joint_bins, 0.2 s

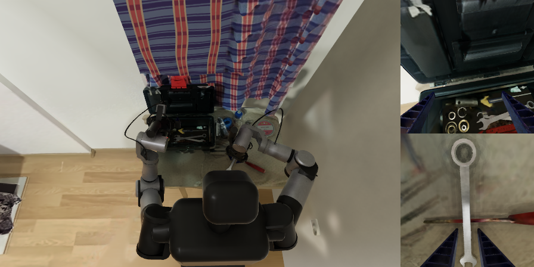R joints -70 -52 59 -102 -79 89 6, 353 -141 12, 1 0 -100, -53 -85 0, 31. L joints -43 22 10 -119 20 100 85, 538 219 204, 80 -12 -59, -16 -99 -3, 103. Camera -28 55 1185, 43 -1 -90, -3 -100 -1

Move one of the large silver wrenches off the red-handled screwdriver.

127 127 127 127 127 129 129 73 128 128 128 128 128 128 128 255
